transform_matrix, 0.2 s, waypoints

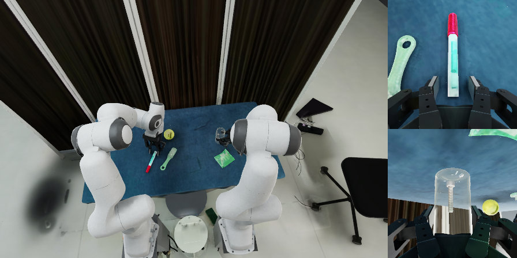R 483 -227 88, 55 65 -52, -75 66 2, 52. L 432 191 26, -47 18 -86, 35 94 0, 44. Camera -192 -34 1235, 54 -2 -84, -7 -100 -2
right matrix: -0.356 -0.754 0.552 0.483 -0.377 0.656 0.654 -0.227 -0.855 0.025 -0.518 0.088; gripper: 0.052
left matrix: -0.811 0.349 -0.469 0.432 0.300 0.937 0.179 0.191 0.502 0.004 -0.865 0.026; gripper: 0.044

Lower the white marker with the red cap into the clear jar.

right matrix: -0.342 -0.731 0.591 0.488 -0.363 0.683 0.634 -0.235 -0.867 0.002 -0.499 0.074; gripper: 0.012
left matrix: -0.812 0.348 -0.469 0.432 0.299 0.937 0.180 0.191 0.502 0.006 -0.865 0.026
